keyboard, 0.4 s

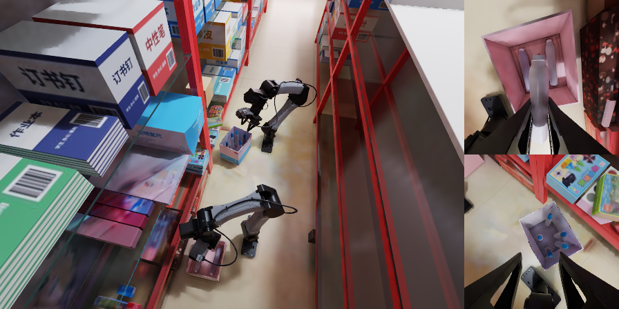R 76 882 849, -44 85 -28, -52 1 85, 57. L -106 1004 244, -3 99 -16, -91 4 42, 23. Camera 1130, 0 80 59, 100 0 0

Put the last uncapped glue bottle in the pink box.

R> a1 w7 e3 l1 z3 L> f4 s13 i1 q4 l1 x4
